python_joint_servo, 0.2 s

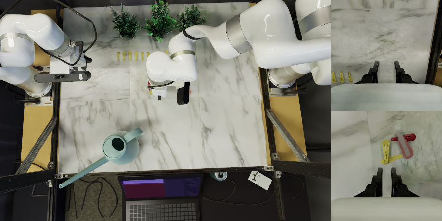R joints 7 25 -69 1 42 -169, -58 3 55, 0 0 -100, 100 -8 0, 12. L joints 7 -51 -9 0 59 97, 29 316 126, 0 0 -100, 1 100 0, 23. Camera -310 -8 967, 17 -1 -98, -4 -100 0
right.servo_j([0.126, 0.444, -1.202, 0.013, 0.740, -2.954])
right.gripper.move(0.012)
left.servo_j([0.131, -0.896, -0.152, 0.004, 1.025, 1.699])
left.gripper.move(0.023)

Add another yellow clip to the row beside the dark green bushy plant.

right.servo_j([0.127, 0.457, -1.196, 0.013, 0.721, -2.954])
right.gripper.move(0.011)
left.gripper.move(0.024)
